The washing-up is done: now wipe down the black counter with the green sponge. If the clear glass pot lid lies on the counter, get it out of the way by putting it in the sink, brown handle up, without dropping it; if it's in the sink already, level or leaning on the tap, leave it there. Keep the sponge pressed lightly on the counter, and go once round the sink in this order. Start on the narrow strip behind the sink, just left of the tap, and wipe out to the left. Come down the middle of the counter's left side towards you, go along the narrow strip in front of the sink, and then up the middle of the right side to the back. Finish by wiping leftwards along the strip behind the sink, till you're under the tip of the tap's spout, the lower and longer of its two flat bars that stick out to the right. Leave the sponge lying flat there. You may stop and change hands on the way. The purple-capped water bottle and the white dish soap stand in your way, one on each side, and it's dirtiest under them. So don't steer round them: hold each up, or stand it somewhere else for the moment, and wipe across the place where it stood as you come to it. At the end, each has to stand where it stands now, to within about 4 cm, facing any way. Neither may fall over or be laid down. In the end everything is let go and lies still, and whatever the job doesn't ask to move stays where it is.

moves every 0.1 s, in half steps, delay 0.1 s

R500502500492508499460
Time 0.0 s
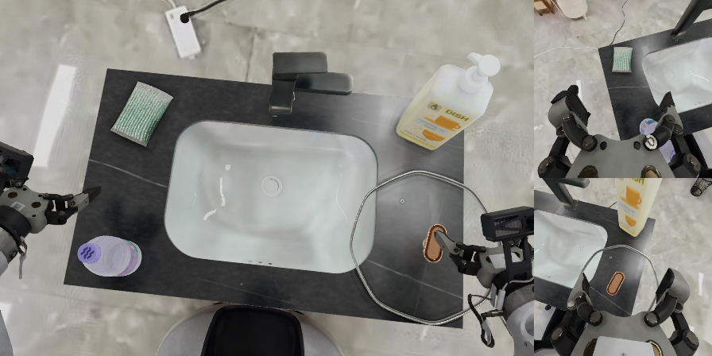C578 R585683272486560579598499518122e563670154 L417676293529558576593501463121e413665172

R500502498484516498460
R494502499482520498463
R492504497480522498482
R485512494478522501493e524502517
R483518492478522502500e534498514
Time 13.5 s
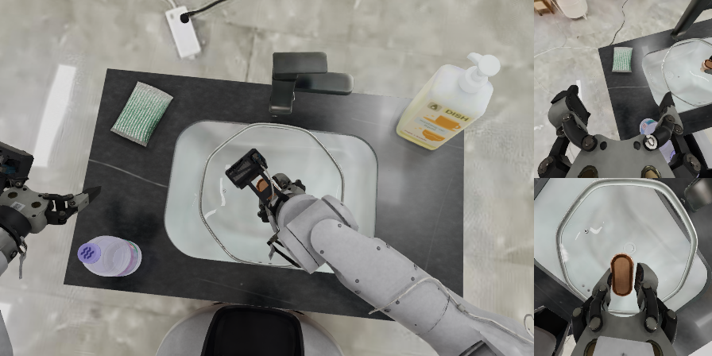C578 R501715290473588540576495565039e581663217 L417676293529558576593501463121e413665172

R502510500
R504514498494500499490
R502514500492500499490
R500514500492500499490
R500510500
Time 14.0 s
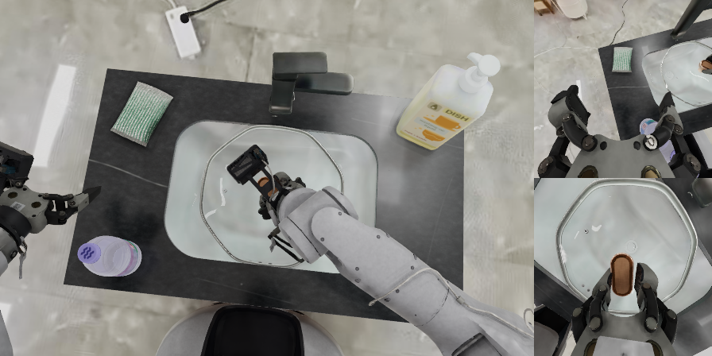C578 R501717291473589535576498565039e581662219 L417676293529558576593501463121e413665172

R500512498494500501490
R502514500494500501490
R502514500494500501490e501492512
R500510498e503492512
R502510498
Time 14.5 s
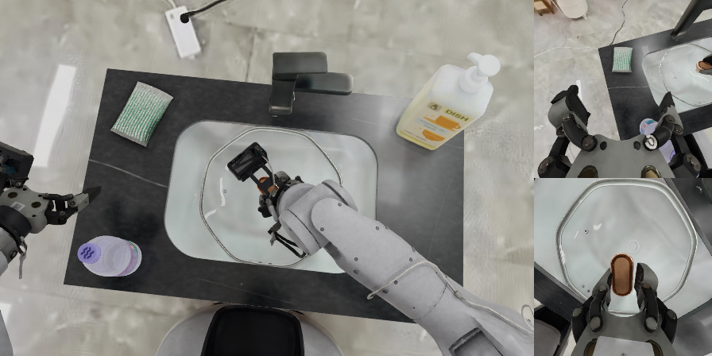C578 R501719291472590532576500565039e580662221 L417676293529558576593501463121e413665172

R504512498
R504512498
R502512496
R502512496
R501512494
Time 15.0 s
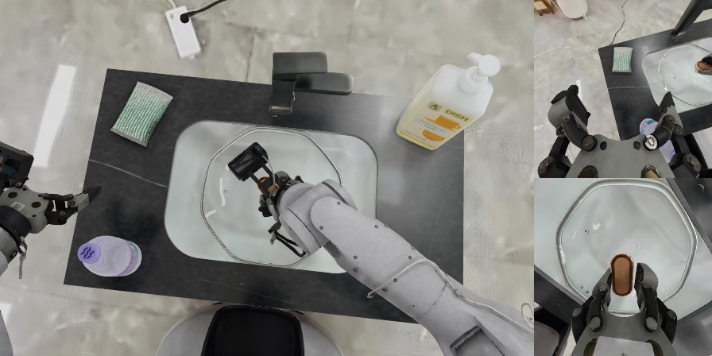C578 R501721291472590533576500565039e580661221 L417676293529558576593501463121e413665172

R501512494
R499514494
R500500500
R500500500500500500490
hold
hold
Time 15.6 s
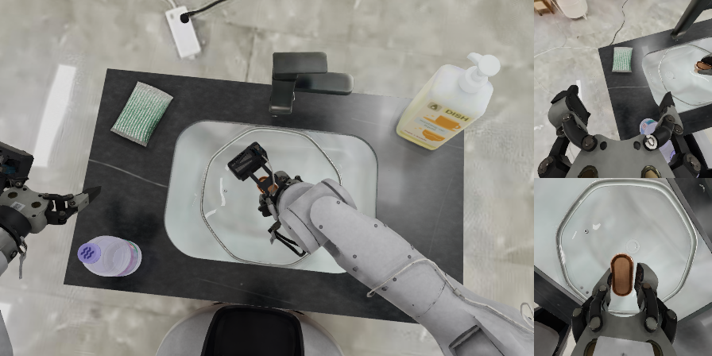C578 R501720291472590533576500565039e580661221 L417676293529558576593501463121e413665171

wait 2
R502502498500500500540 L483504490
R502502500500500500540 L463508480502500500500
R502504498500500500540 L446516468504500498500
R504508496498500498540 L441518462
R507484491498500498526 L442522454502500498500
R507460489498500498514 L450522451506500497500
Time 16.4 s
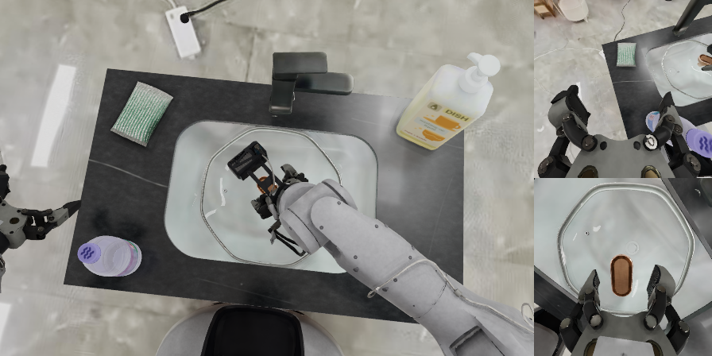C578 R502719291472590533576500565100e581661221 L406678285532554577592501461121e413661164

R512438499502502502500 L455526445506500497500e493460442
R522432501504502504500 L463528442504500498500e489452439
R539438506509504507500 L474536432502502498500
R552446512513506511500 L482534434504502498500
R562458513513506511500e562476465 L489532435506500495500e527468457
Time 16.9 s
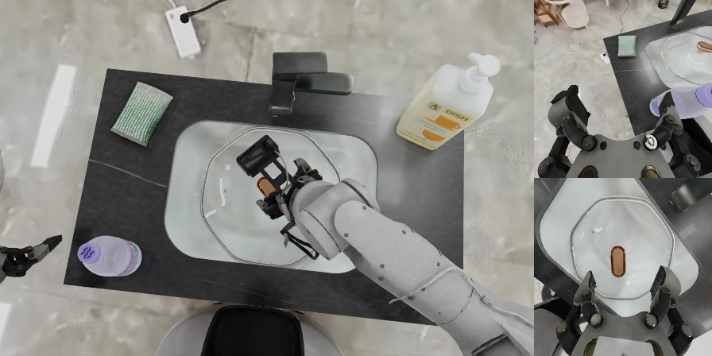C578 R508704292468586539577500563102e589657218 L400684271536548580591501459121e415653152

R566462513513506511500e562474461 L495530436507500495500e512454450
R568462514513506511500 L508536431504502496500
R566464515513508511500 L516536432504502496500
R566464513515508508500 L525532439506502495500e514454460
R566464511515506508500 L533532440504504496500e512452462
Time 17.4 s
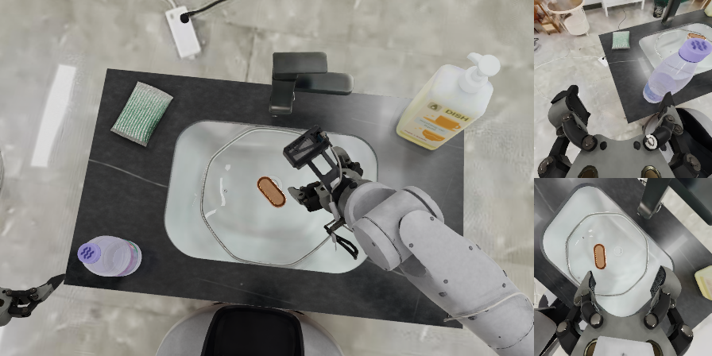C578 R522693296462577551581500559102e602651208 L402690256538540583591501458121e421644142

R566464513515506510500 L544530445502504496500
R568464514513508511500 L549526450504502496500
R568464512513508509500 L556520459504500496500e507452471
R568464512515506508500e531472450 L558520463502500496500e491446471
R566464511515506508500e527472451 L561516467500504496500
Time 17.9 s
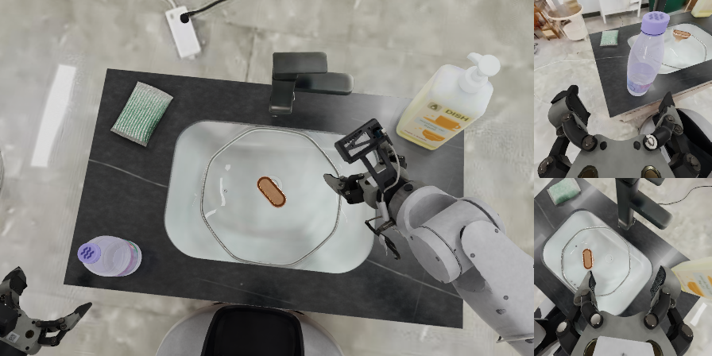C578 R538683300457565563583500556102e612643197 L414696245540536584590501457121e424635136

R566466511513508509500 L551512474502504496500
R566466511515508508500 L529504489e481474490
R566466513515508508500 L509504495e467474494
R568468512513506507500 L506504495
R570468514515506506500 L504502496
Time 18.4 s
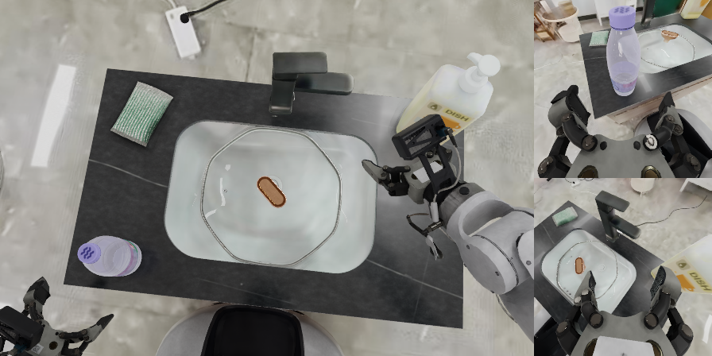C578 R552672304456551574586501551102e618634187 L420697243543534584589500455121e421628133

R572470514515508506500
R570476512513508507500 Le476484499
R570476514515508506500 Le474484499
R572476514515508506500 L504502498
R572478514513506507500
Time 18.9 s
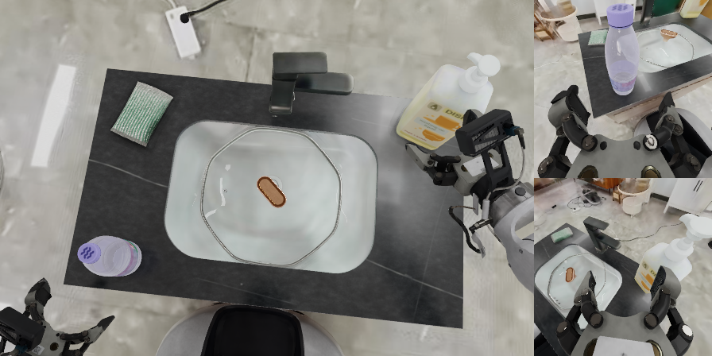C578 R569663308457535583589501546102e622624182 L420697242543534584589499455121e418627133

R570480514513506507500e505476489
R547490509508506503500
R539494506506504503500
R537490506509504505500 Le484490500
R541490509508504503500 Le486490500
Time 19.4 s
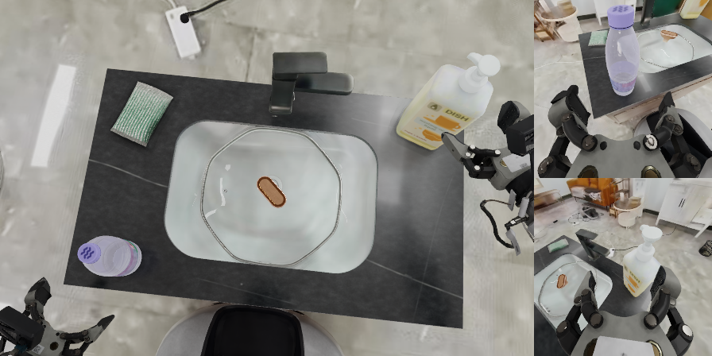C578 R581659310459525588591500542102e623619181 L420697243542534584589500455121e417626133

R531496507504502502500
R527494507504504502500
R521494506504502502500
R516496502504502502500
R514496502
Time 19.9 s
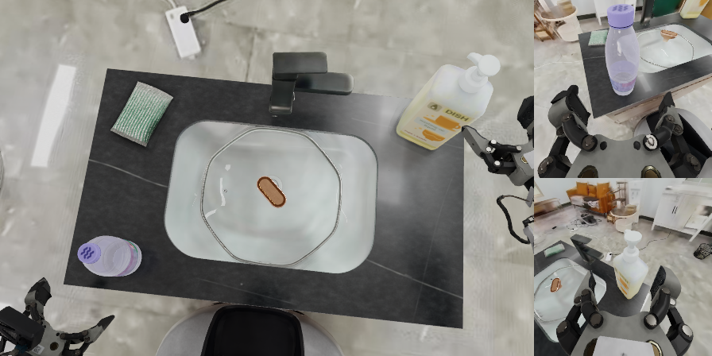C578 R586657312460520589591500541102e623618181 L420697242543534584589499455121e416626133

R512500503502502502500
R515498504
R512496503502502502500
R512494503
R508498501
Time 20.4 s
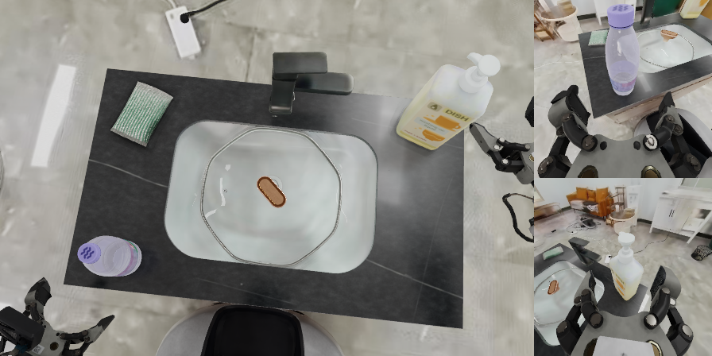C578 R589656312461518590592500540102e623618181 L420697242543534584589499455121e416626133

R504500502
hold
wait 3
L508504519
L518508538
L526506553
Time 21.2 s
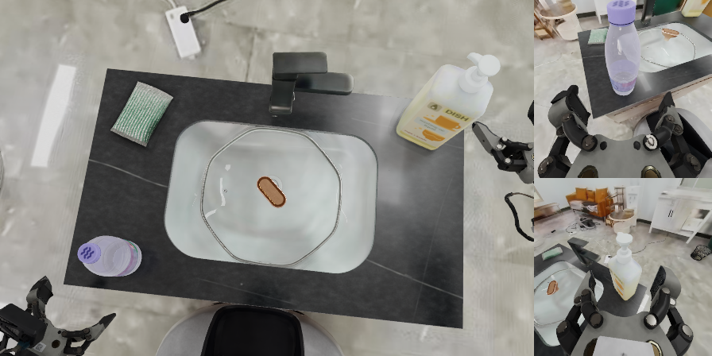C578 R590656312461518590592500540102e623618181 L421699245542535583589499455121e416628134

L526504553
L518498536
L516498530
L514502531
L516500530
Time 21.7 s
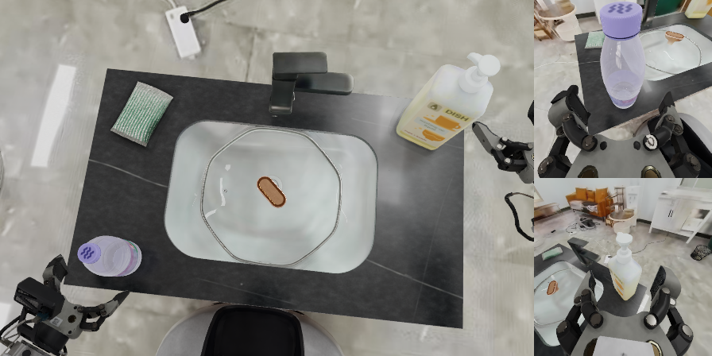C578 R590656312461518590592500540102e623618181 L426700254542535584589499455121e416635137

L510498521
L508498517
L508500517
L508498515
L506500513
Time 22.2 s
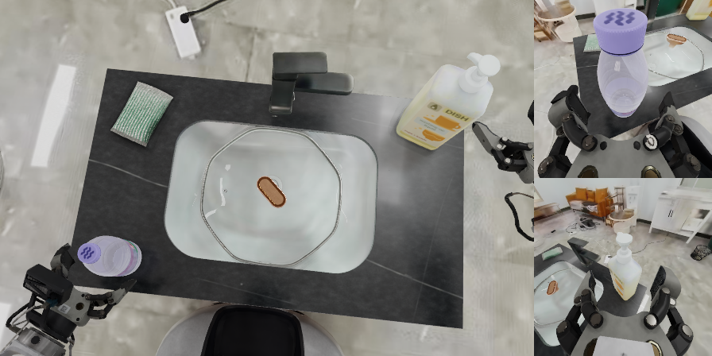C578 R590656312461518590592500540102e623618181 L428701258543535584589499455121e416639139

L506500513
L506500513
L505500511
L503500508
L500498504
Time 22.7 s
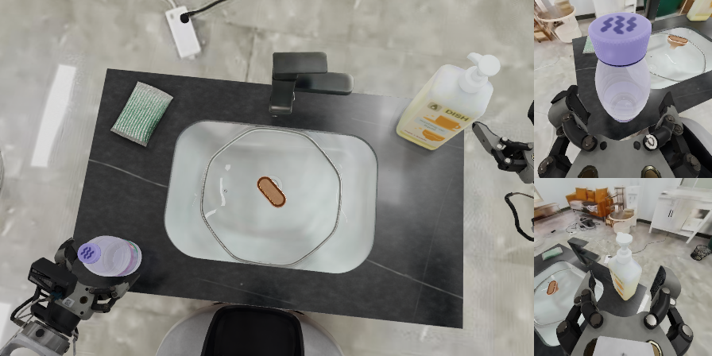C578 R590656312461518590592500540102e623618181 L429701260543534584589499455121e416640140

hold
hold
L500498502500500500460
L500498502500500500460
L500498502500500500460
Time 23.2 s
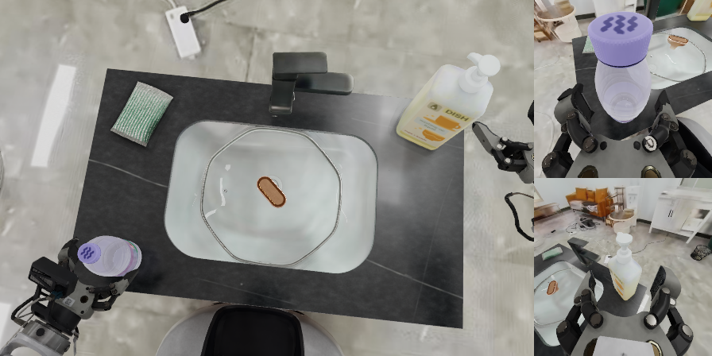C578 R590656312461518590592500540102e623618181 L429701260542535584589499455089e416640141

L500498502500500500460
L500500500500500500460
L500500500500500500460
L500500500500500500460
L500500500500500500460
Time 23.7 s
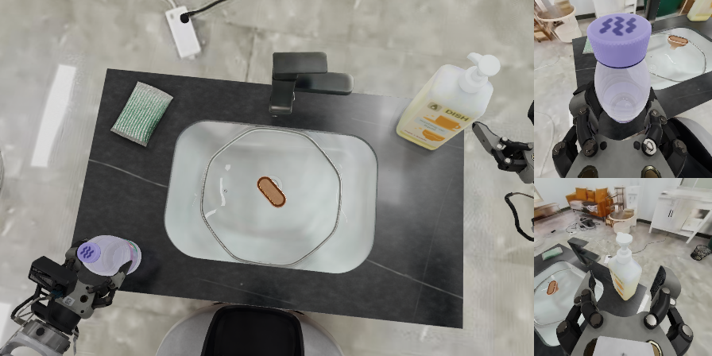C578 R590656312461518590592500540102e623618181 L429701261542535584589499455075e416640140

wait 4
L502476500
L504454500
L525448493500508500490
L547456489500516502490
L563476485500522500490
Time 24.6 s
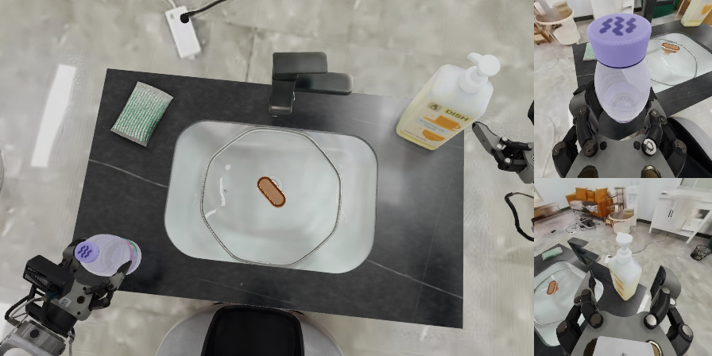C578 R590656312461518590592500540102e623618181 L433692260546535582587500451075e416637139

L573494484500524500490
L577500483500524500490
L579498485500526498490e463500512
L577498485500526498490e458502517
L577500483500526500490
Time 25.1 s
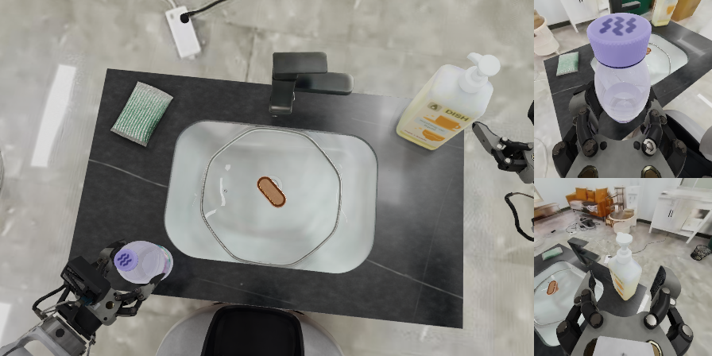C578 R590656312461518590592500540102e623618181 L452691256563535570574499433075e411637140

L577498485500524500490
L577498485500524500490
L577496485500526500490e465518528
L577496485500526500490e462520535
L577496485502526498490
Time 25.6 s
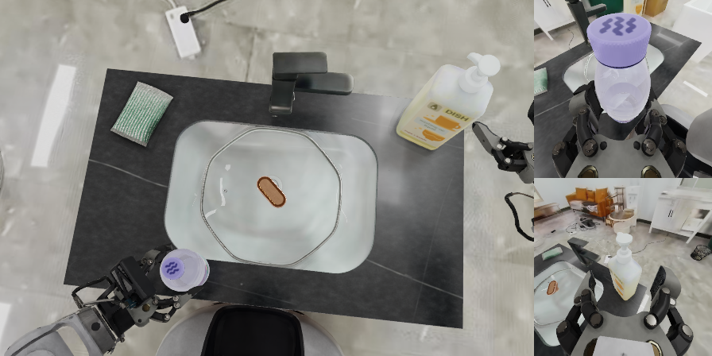C578 R590656312461518590592500540102e623618181 L470691252576536554558499419075e404642146

L577498485502524498490
L575502483500524500490
L575500483500524500490e473532549
L575500483500524500490e470534558
L574500481500526500490
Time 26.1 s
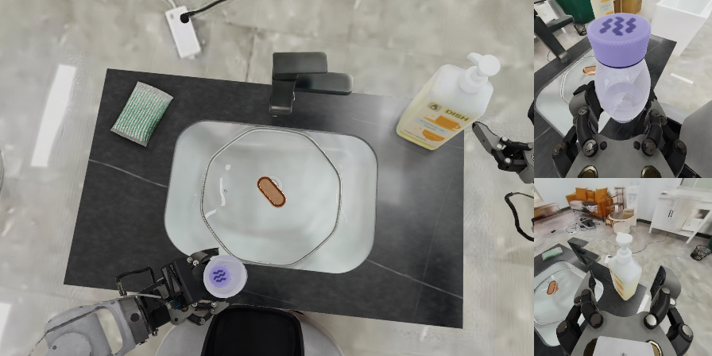C578 R590656312461518590592500540102e623618181 L488691248586535537540500408075e401650157

L575498483500526498490
L575498485500526498490
L577498485500524498490e496540571
L575498485500524498490e493536579
L572502482500526500490
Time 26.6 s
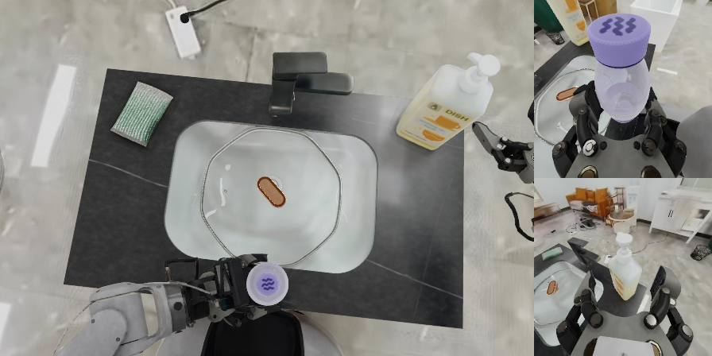C578 R590656312461518590592500540102e623618181 L507691244592535517519499402075e401660172

L575500483500526500490
L577498485500524500490e521534578
L575498485502524500490e516528587
L570502482502526500490
L565502485500522500490
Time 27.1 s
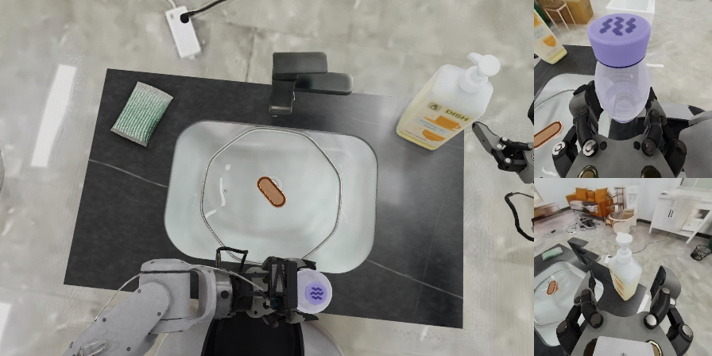C578 R590656312461518590592500540102e623618181 L525691240594535497497500400075e405667189

L545502491500514500490e513510563
L526516495500508500490e490500555
L509534495500506502490
L507536495
L506530495
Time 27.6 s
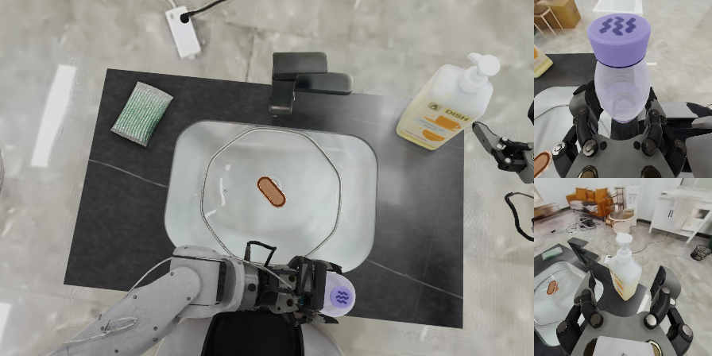C578 R590656312461518590592500540102e623618181 L531695239593535490490500401074e408669200

L506520495500502500490e489496529
L504518498e484494534
L500518498
L500516496
L498516498
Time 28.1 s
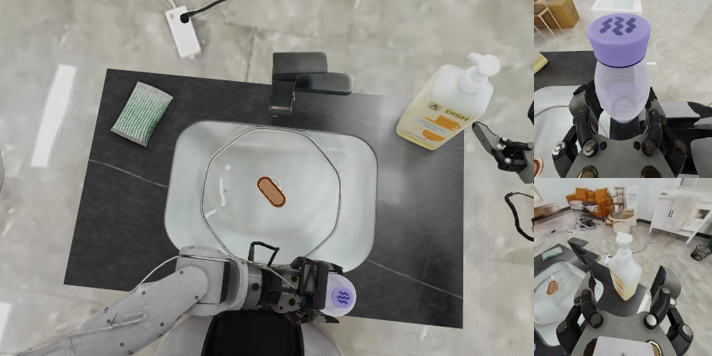C578 R590656312461518590592500540102e623618181 L532698239593534489489500401074e407669204

L498516498e492496515
L500516498e490494519
L500512498
L498506498
L498504498
